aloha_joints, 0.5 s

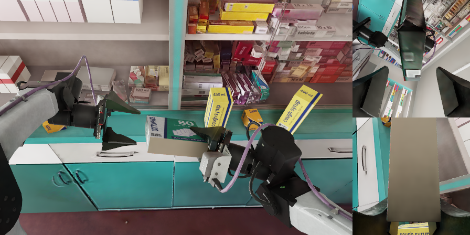R joints 22 67 30 32 -45 -60, 302 -46 1127, 40 91 -7, 54 -17 83, 35. L joints 0 105 82 -60 77 -39, 321 99 1146, 2 -98 -22, 53 -17 83, 75. Camera -8 14 1591, 63 -4 -78, -2 -100 3
[0.003, 1.832, 1.438, -1.055, 1.346, -0.681, 0.86, 0.378, 1.173, 0.521, 0.560, -0.782, -1.041, 0.41]

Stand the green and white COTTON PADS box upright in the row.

[-0.081, 1.747, 1.287, -0.665, 1.315, -1.014, 0.85, 0.378, 1.173, 0.521, 0.560, -0.782, -1.041, 0.35]
